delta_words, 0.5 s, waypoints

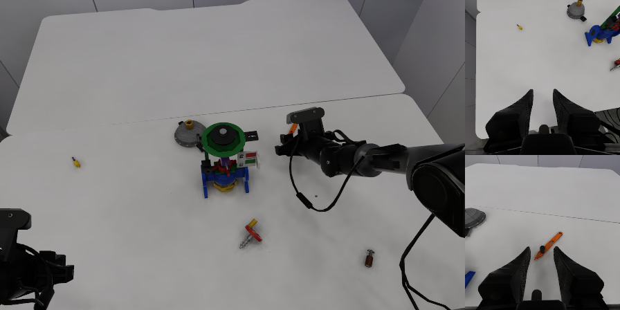R 153 639 544, -27 58 77, 95 1 32, 40. L -294 514 175, 0 87 50, 100 0 0, 34. Camera 688, 0 80 60, 100 0 0

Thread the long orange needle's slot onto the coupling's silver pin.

R left 1 down 9 away 5 tipaway 0 close 13 L right 0 tipaway 0 open 1
